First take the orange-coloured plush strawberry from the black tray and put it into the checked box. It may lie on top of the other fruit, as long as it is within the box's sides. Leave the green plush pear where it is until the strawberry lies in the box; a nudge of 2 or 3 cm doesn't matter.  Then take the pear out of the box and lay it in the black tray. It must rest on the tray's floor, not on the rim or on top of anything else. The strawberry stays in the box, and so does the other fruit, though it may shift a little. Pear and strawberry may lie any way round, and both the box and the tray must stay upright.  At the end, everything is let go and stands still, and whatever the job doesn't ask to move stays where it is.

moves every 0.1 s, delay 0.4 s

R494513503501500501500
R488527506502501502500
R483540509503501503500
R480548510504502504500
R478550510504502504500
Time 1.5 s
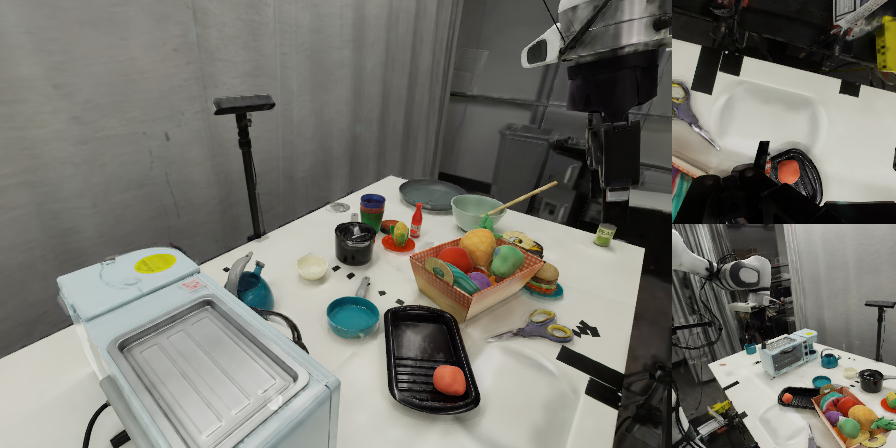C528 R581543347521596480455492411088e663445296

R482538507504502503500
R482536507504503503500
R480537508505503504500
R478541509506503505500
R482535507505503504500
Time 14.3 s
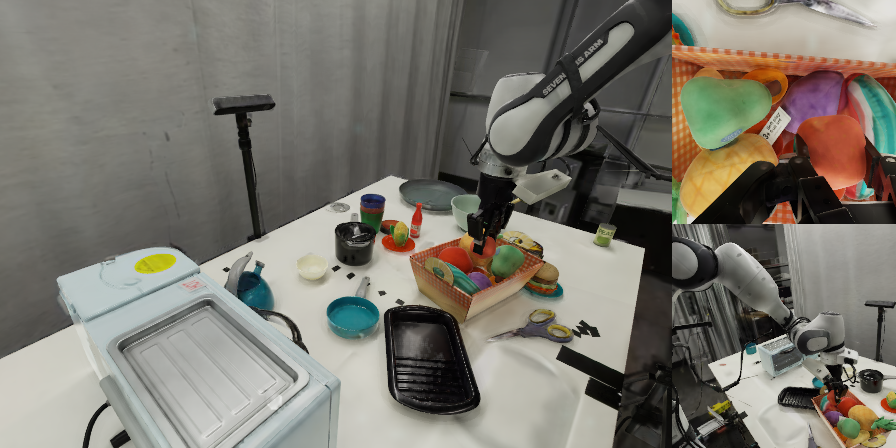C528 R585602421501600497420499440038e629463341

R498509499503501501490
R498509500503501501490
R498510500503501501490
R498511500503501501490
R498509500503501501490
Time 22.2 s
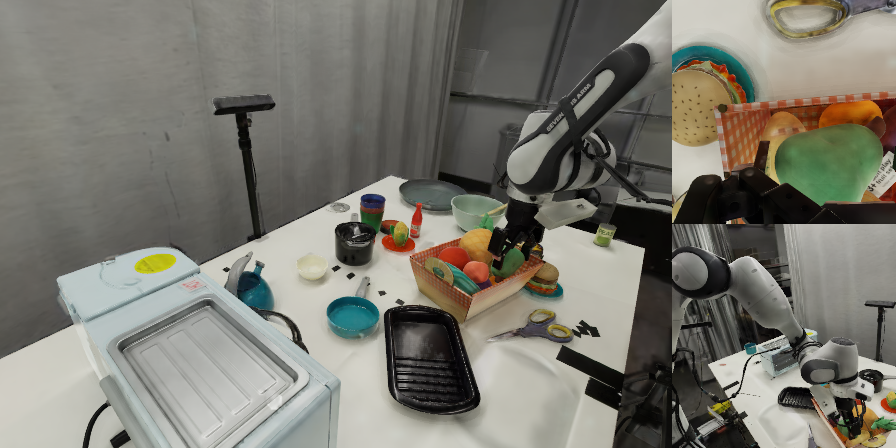C528 R606617429500600497411499454088e631470351

R498506505503500501500
R498504506504500501500
R499502506504500501500
R499501505503500500500
R499501504503500500500
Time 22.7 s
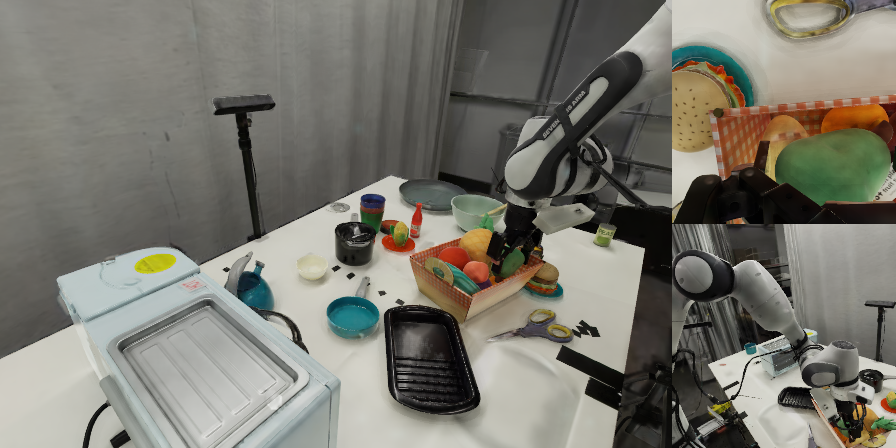C528 R606620429500600497411499454088e630471353

R500501503
R500501502
hold
hold
R500500498
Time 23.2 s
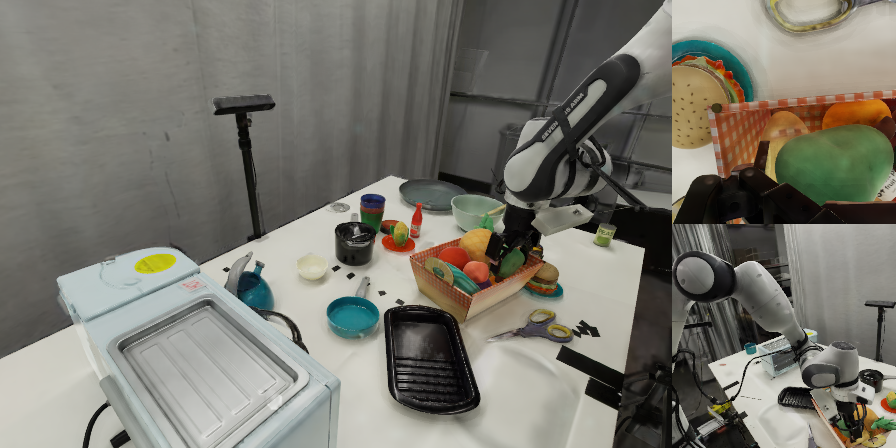C528 R606620430499600498411499454088e630472353

R500499498
R500499498
R500499498
R500499498
hold
R501499499
R502498500
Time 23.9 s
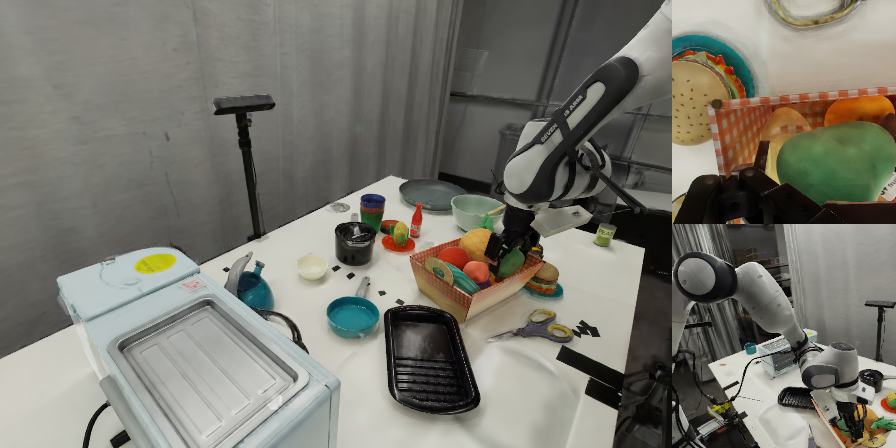C528 R606621431499600500411499454088e629472353

R502498500
R502498500
R502498500500500500460
R502498500500500500460
R501498500500500500460
R501498500500500500460
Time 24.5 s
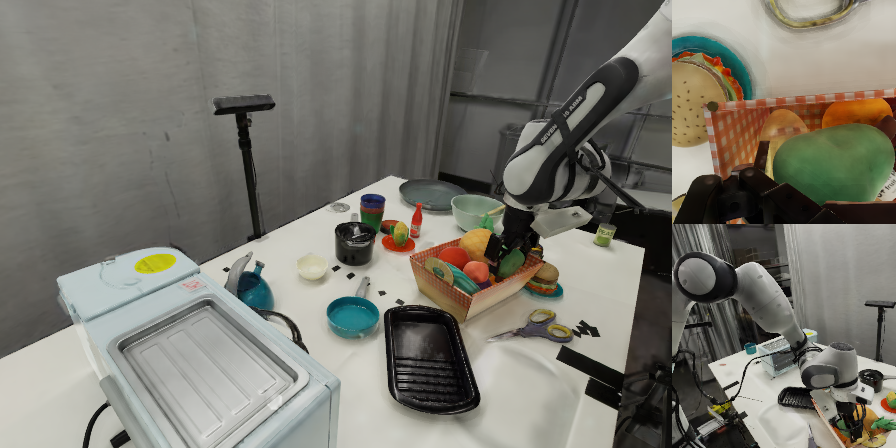C528 R606621430499600500411499453088e629472353

R501498500500500500460
R500499499500500500460
R500499499500500500460
hold
hold
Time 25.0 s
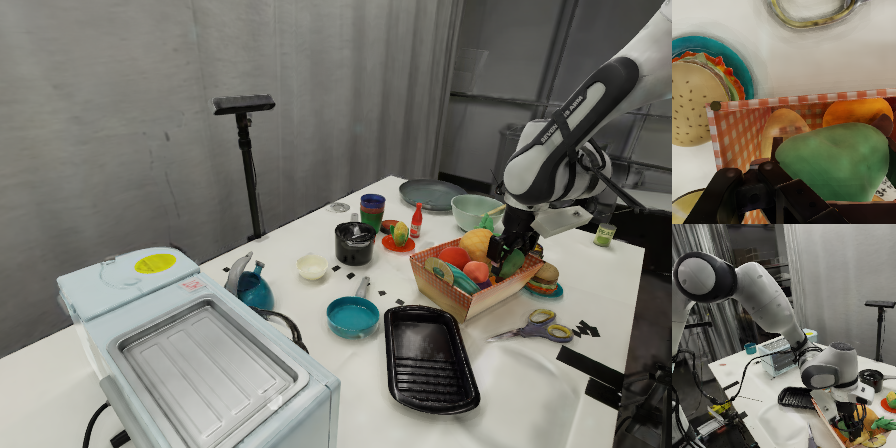C528 R606621431500600500411499454071e629472353

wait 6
R500486500
R500472500
R500451499
R501434497
R494426487498499499490
R487424478
R479443467498497499490
R473462460498496499490
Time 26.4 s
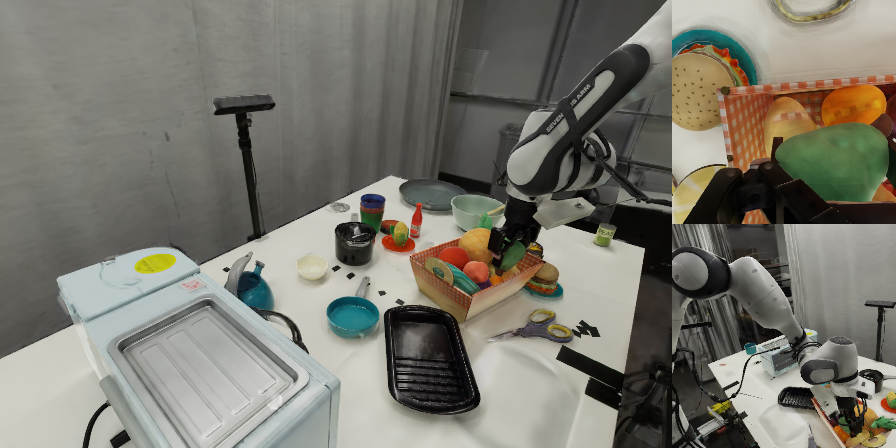C528 R605614432499600502412500453070e631468350

R472479457498495499490
R482492468497497498490
R481499470498497498490
R478501471498496498490
R472502467498495499490
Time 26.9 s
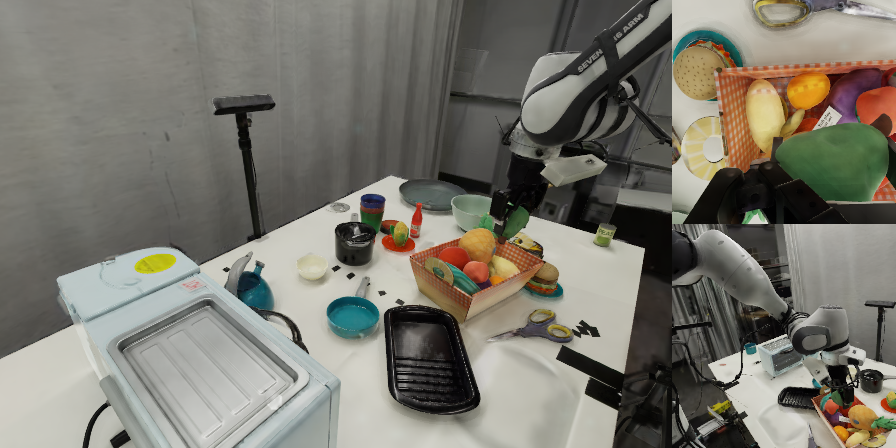C528 R598591425498600502413499450070e636457336

R477501474499497499490
R475501474499496499490
R474501473500496500490
R470501470500495500490
R476501477500496500490
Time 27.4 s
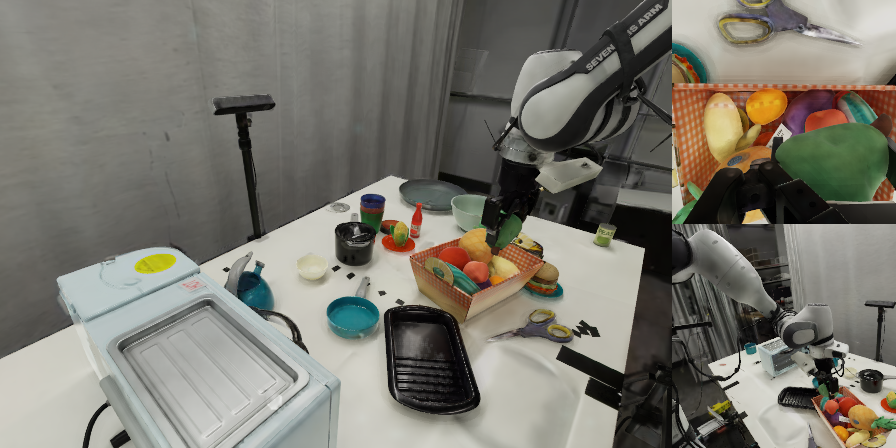C528 R588591414499600500416499445070e635455331

R474501476501496500490
R473502476501496500490
R469503472501495500490
R475502478501496500490
R474506477501496500490
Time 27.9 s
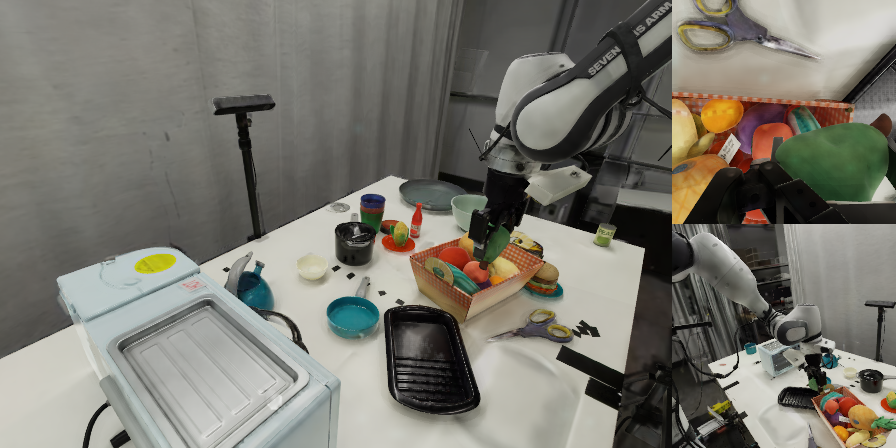C528 R578592403499600499420499440070e633454328

R473509477501496500490
R470513474501495500490
R475512480501496500490
R475520481500496500490
R475527483500496500490
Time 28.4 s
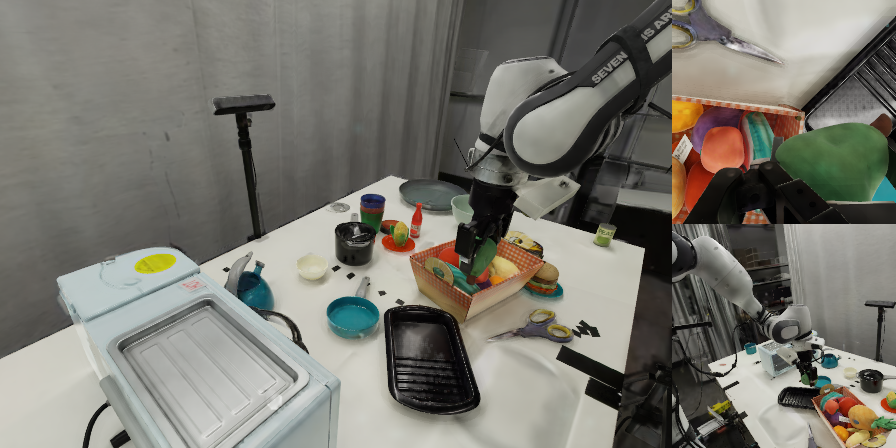C528 R569593393500600499424499435070e631454326

R472534482500495500490
R477530487500497499490
R479535490500497499490
R481535495500497500490
R482536498
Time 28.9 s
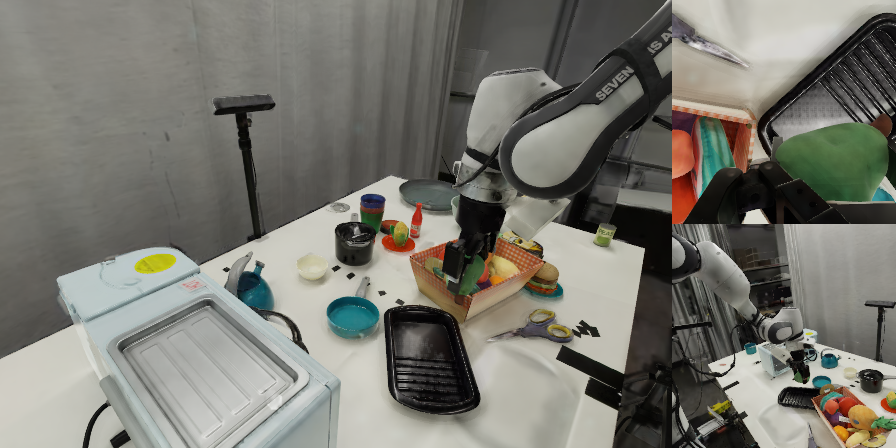C528 R561597383499600500428499431070e628455325

R482534499500498500490
R484529500
R485525502
R486522503
R487520504501499500490
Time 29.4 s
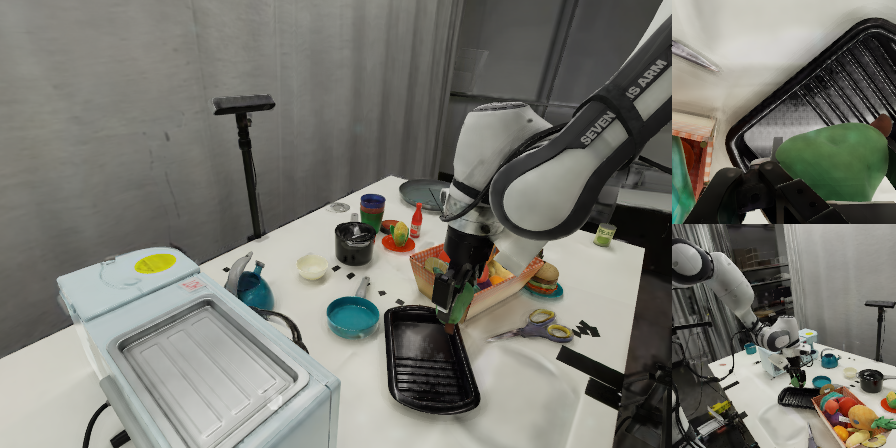C528 R556607377499600499431499428070e622459327

R488519504
R489518504
R490518504
R490518504
R490515505
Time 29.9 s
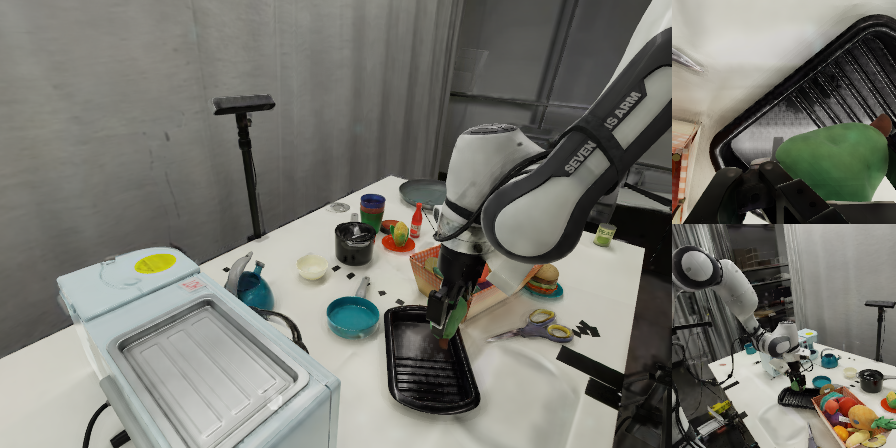C528 R554614376499600500432499426070e617463329

R490512505
R490510505
R491508505
R491508505
R493507504
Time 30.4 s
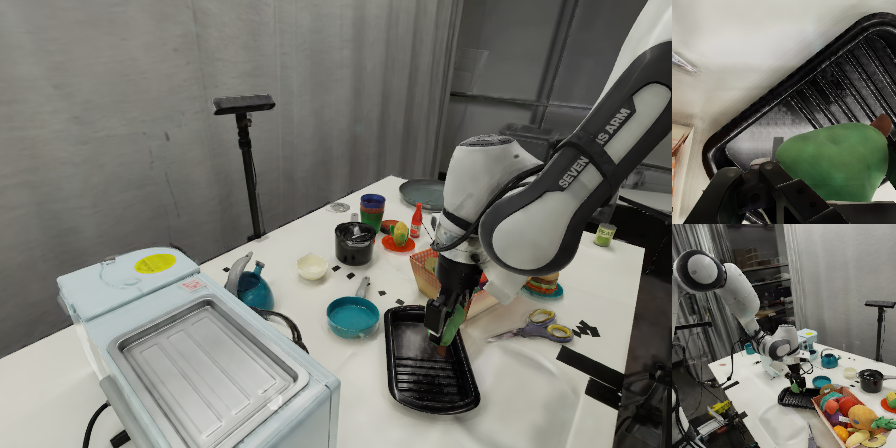C528 R554617376499600500433500426070e615465331

R495506502
R497504501
hold
hold
R501498500
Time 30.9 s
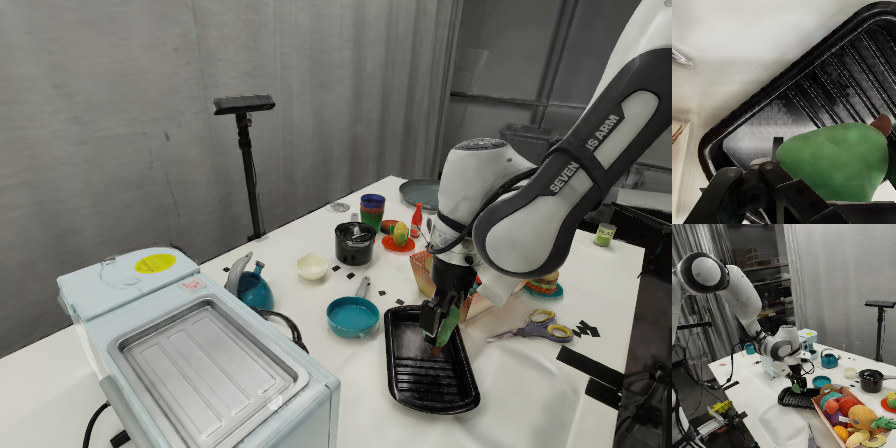C528 R552619377500600500433500426070e614466331

R501497500
R502498499
R502498499
R502498499
R502498499
R502498499
R502498499
R501507499
R501516500
R501517500
R501522500
R500524500
R499524501
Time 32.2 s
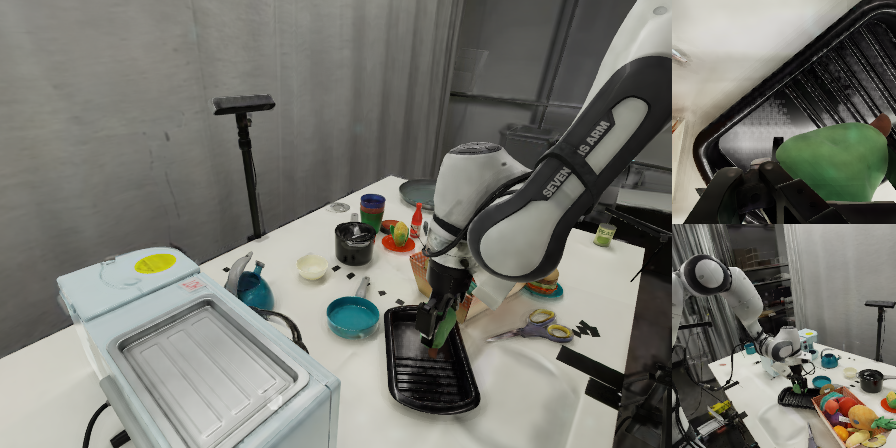C528 R551620377499600500433500426070e612468332

R498522502
R497520503
R496515504
R495514504
R495514504
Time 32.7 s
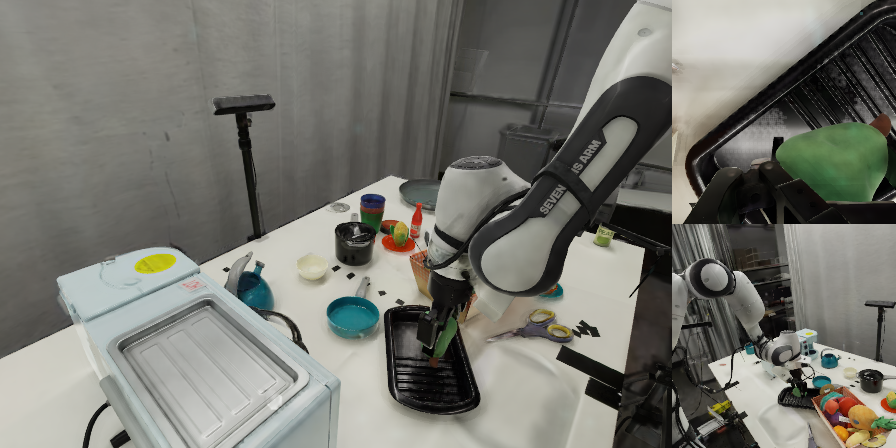C528 R552625376499600500433500426070e610470334

R496516504
R496516503
R496514503
R496511503
R496508504
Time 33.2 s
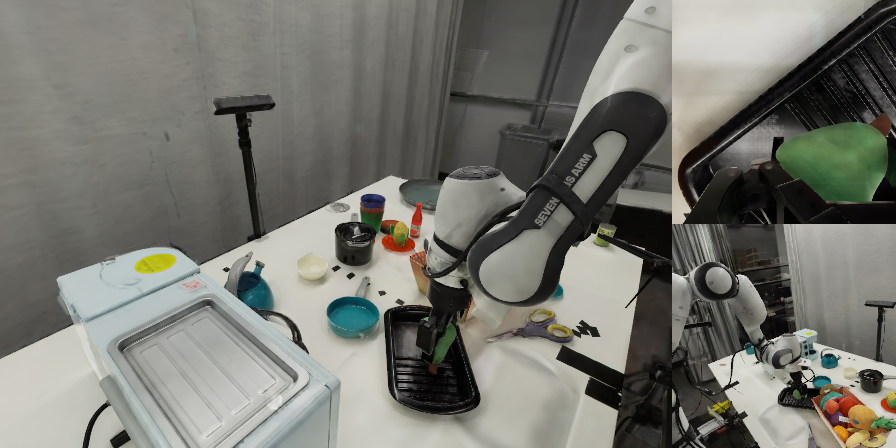C528 R552629376500600500433500426070e609472335

R496507504
R497506503
R498505502
R499503501
hold
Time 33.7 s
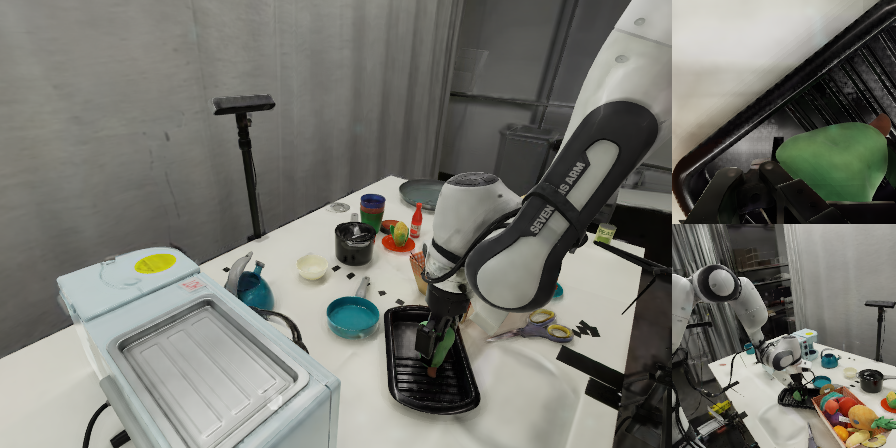C528 R552631376499600500433500426070e607474336

hold
hold
hold
hold
hold
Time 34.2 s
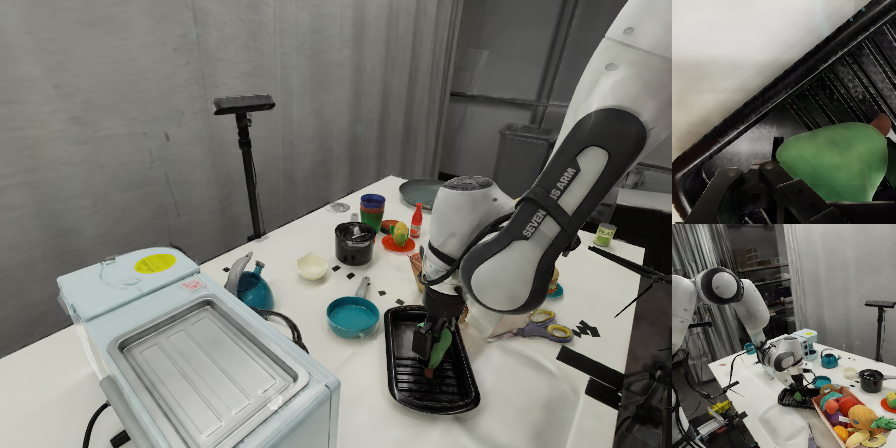C528 R551633377500600500433500426070e606476337

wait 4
R501499499499500500519
R501499499499500500519
R501499499500500500519
R501499499500500500513
hold
hold
hold
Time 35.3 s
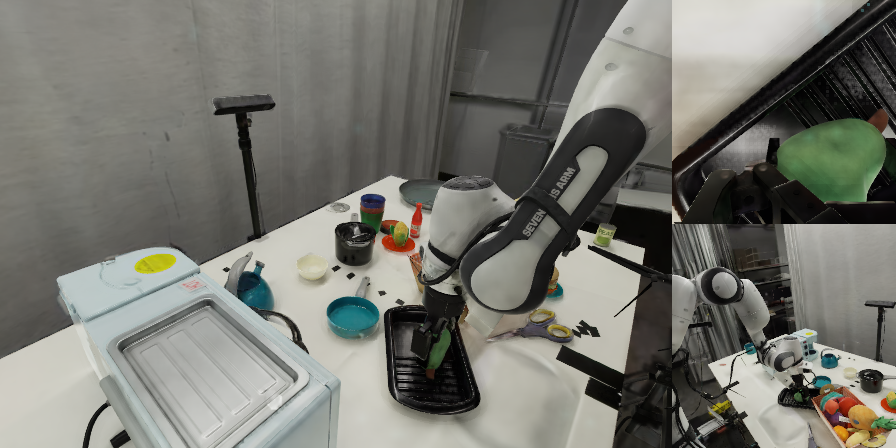C528 R551633377499600500432499426080e607476337

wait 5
R500488499
R500477500
R500460500
R502447499
R504439497
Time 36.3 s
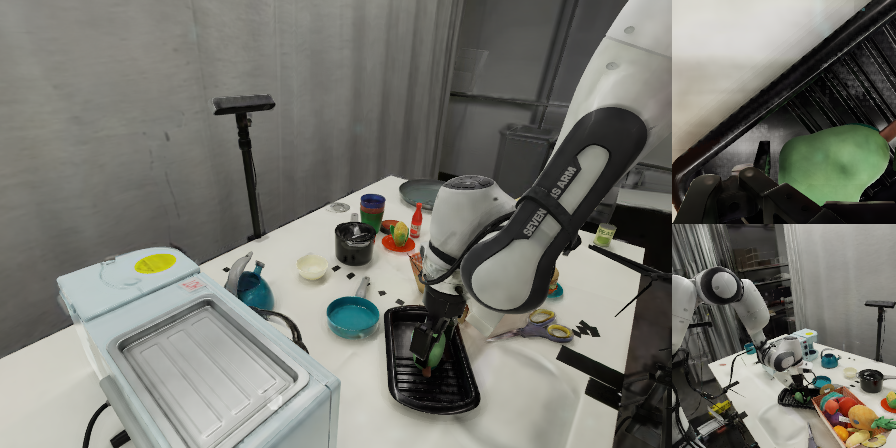C528 R551633377499600500432499426088e607475336

R505436496
R506444496
R507454495
R507472496
R507487496
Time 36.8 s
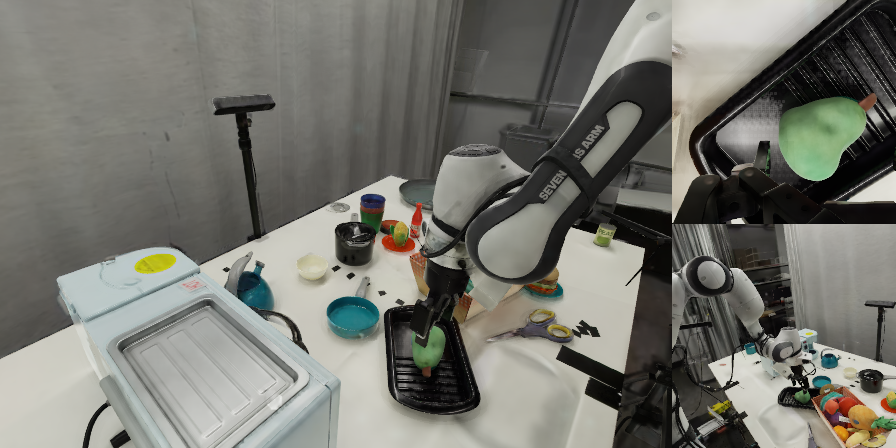C528 R550618378498600501432499426088e613468332

R506497497498500497500
R504502498498500497500
R503502499
R501501500
hold
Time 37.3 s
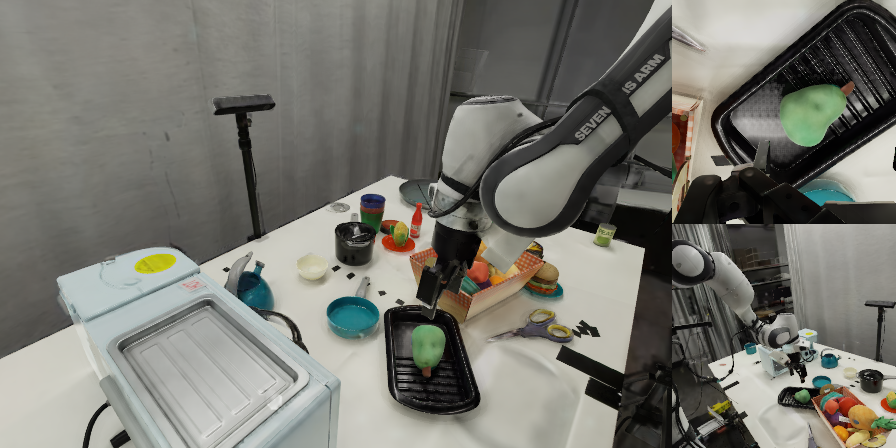C528 R550604377497600501432499426088e621459327

R499500502
R498500503
R498501503
R498501503
R499502502
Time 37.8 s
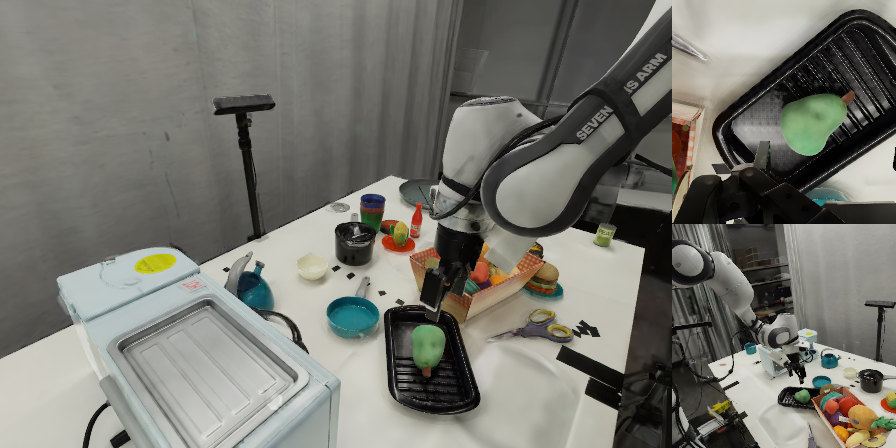C528 R552604376499600500432499426088e621459326

R499503501
R499503501
R499503501
R499502501
hold
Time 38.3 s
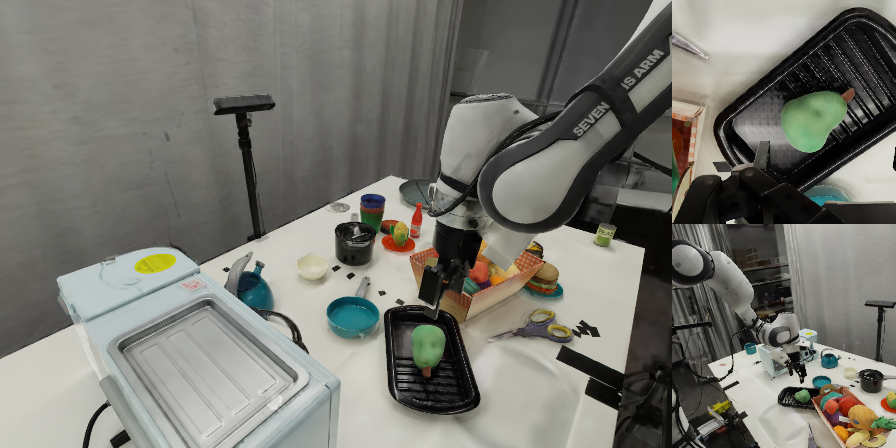C528 R551604377500600499432499427088e621459326

hold
hold
hold
hold
hold
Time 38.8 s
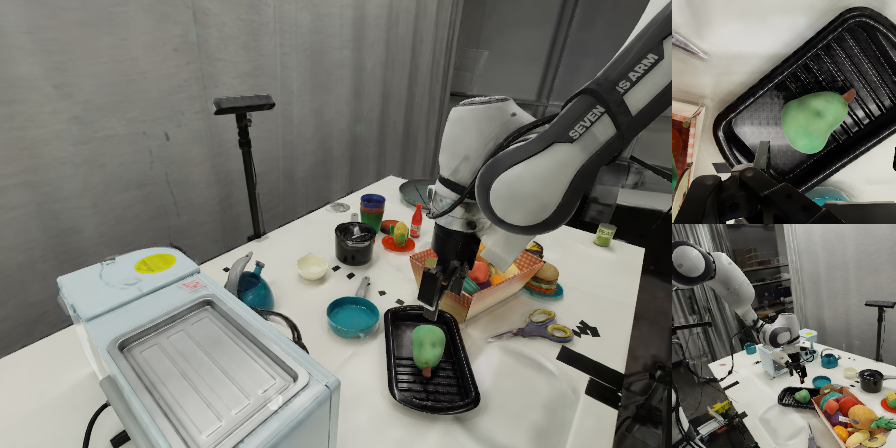C528 R551605377500600499432500426088e620460327

hold
hold
hold
hold
hold
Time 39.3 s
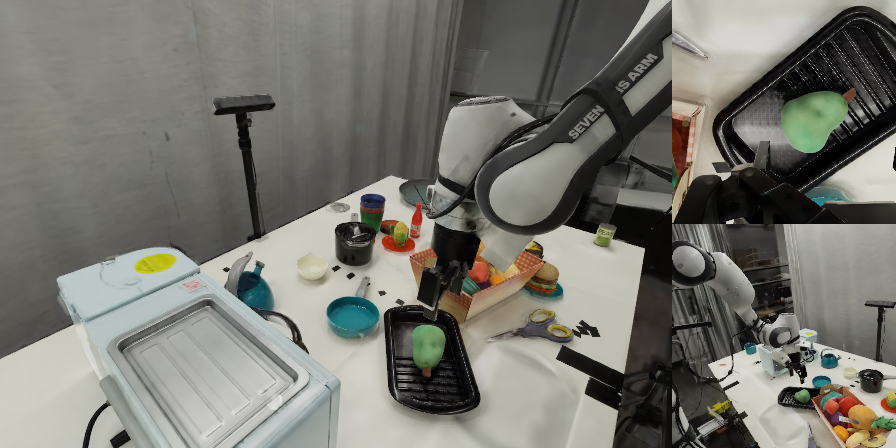C528 R551605377500600499432500426088e620460327

hold
hold
hold
hold
hold
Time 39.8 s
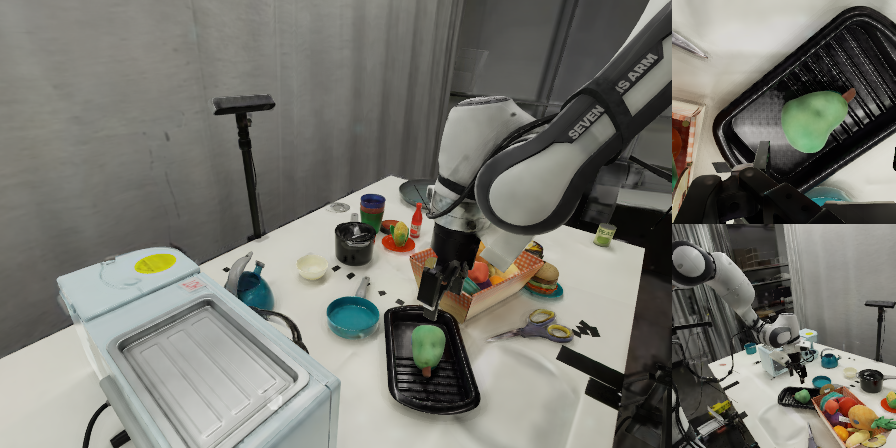C528 R551605377500600499432500426088e620460327

done
